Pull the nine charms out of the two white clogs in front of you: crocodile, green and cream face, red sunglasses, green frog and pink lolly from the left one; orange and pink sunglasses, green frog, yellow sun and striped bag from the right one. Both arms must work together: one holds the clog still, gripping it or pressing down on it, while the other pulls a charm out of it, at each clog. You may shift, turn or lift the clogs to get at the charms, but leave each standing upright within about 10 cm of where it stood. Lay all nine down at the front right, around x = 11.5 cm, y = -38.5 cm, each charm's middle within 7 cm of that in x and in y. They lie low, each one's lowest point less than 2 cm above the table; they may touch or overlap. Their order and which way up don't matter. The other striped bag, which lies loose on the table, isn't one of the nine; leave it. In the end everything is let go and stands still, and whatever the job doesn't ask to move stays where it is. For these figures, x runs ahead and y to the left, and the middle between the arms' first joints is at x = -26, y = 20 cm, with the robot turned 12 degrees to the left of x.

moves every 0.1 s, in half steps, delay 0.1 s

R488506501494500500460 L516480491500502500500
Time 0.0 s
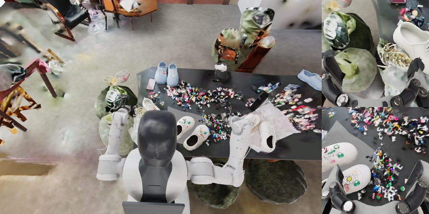C560 R614770397472559575593498536120e617770283 L438795428511557582599502485120e418788306

R476512504489500499460 L533460483498506501500
R462514506484498496460e533452499 L557442474500510500500
R456518508480498495460e542434501 L572438468500510500500
R448530506475498492464 L596448456500516500500
R440532508473498493479 L612458445498524501500
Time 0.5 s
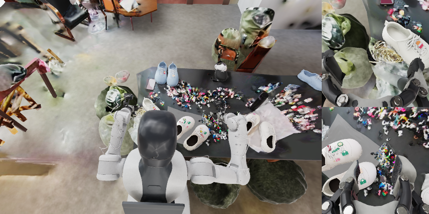C560 R606774398473570567593502535054e622762285 L451785422516559579598502478120e420788308

R432530510469498492493e529424552 L620478439496526501500
R429528513467498492500e512448574 L622488438498526501500e505500505
R433528512466498490500 L625498433496526501500e504498507
R422524519469498494500 L622498432496526501500
R416526520470498496500 L624502436496526501500
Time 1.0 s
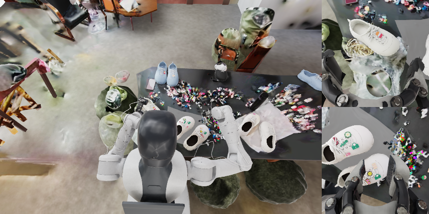C560 R587785400479590539594507534041e622751305 L484781404534562571589502455120e425788310

R418528518468498496500e485436589 L624510438496526501500
R434534516464498491500 L625524441496524501500e527498516
R439536519464498489500 L624536446494522502500e527498516
R442538516471498491500 L620550453497522503500
R450540515478500494500 L619558456496520501500
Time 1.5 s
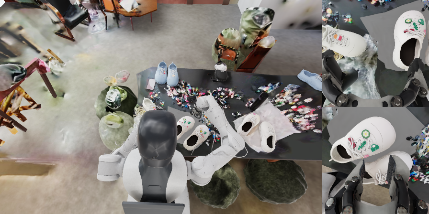C560 R569795402482598511594513532041e615742326 L512787391546564561579501439120e432788312

R458542511482500496500 L609566458494518502500
R463542510484500496500 L602564462496516501500
R471536506487500497500e464486535 L579564470497512503500
R476532504489500497500e469486529 L562564475497510503500
R493516506 L541556485
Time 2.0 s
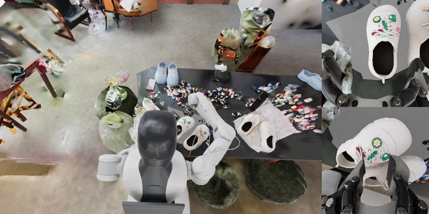C560 R559806404486599495594515530041e604738338 L538803382554566552570500428120e442789310

R499504502 L526548489
L511528493
Re502486501 L503510495
Re502486501
R505498503
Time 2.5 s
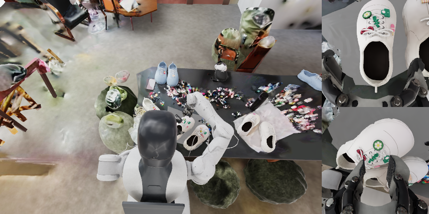C560 R558806405486599494594515530041e602737339 L541809381554567551569500428120e444790309

hold
hold
hold
hold
hold
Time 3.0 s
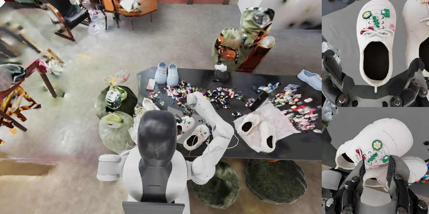C560 R559806405486599494594515530041e602736339 L541809381554567552569500428120e444790309

hold
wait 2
R498510501 L502516501
R498520499 L503532503
R495532495 L505550503
R493540496e495496503 L505558505
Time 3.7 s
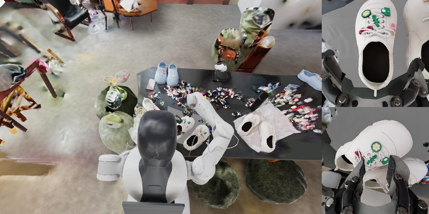C560 R558809405486599495594515529041e602737339 L542814382554566552569500428120e444790308

R493536496e495490505 L505560503
R499524498 L507554502
R498510501 L506544500
R498504499 L504536501
R497504497 L502518499498500499460
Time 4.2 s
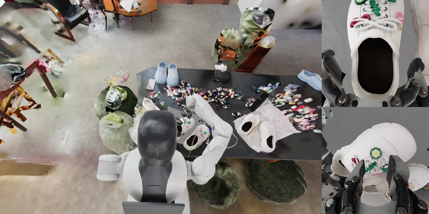C560 R558814405486599495594515530041e601736340 L544826383554567552569500428120e444790307

R497504497e501488502 L499506498498500499460
R497504497e501488502 L500500500500500500460
L500500500500500500460
L500500500500500500460
R498502499 L500500500500500500460
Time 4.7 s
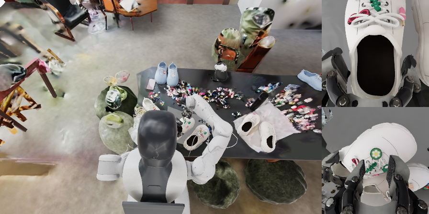C560 R558815405486599495594515530041e601735340 L544827383554567551569500428100e445790306

hold
hold
hold
hold
hold
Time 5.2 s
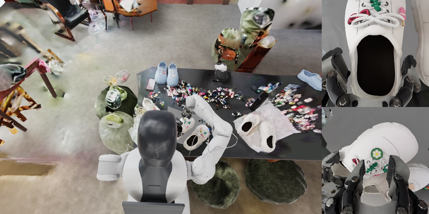C560 R558815405486599495594515530041e601735340 L544827383554567551569500428100e445790306

hold
R498512499502498501500
R496526499
R498532494
R498530494
R499524496
R499520496e493494506
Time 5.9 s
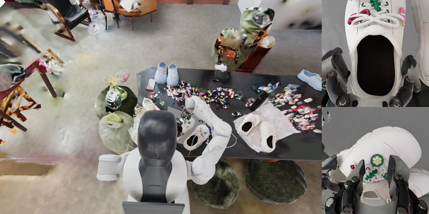C560 R557820405485599496594515531041e600737341 L544827383554567551569500428100e445790306

R499512498498500499460e493490506
R504502499499498498460
R501502498500500500474
R499502498500500500478
R499502498498500501478
